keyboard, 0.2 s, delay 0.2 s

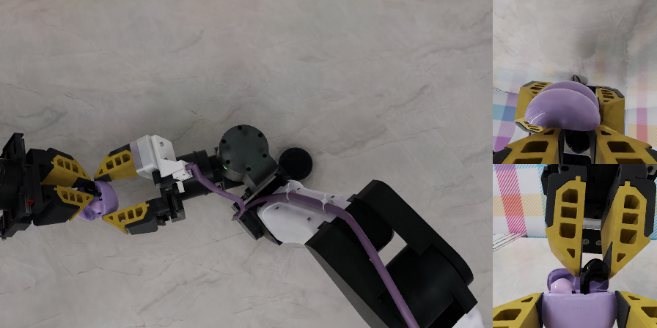R -173 692 163, -96 -7 -28, -28 2 96, 49. L -198 670 168, 75 65 10, -24 13 96, 18. Camera 780, 0 96 29, 100 0 0

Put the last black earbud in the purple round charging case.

R> a1 r1 x41 L> a2 r5 z13
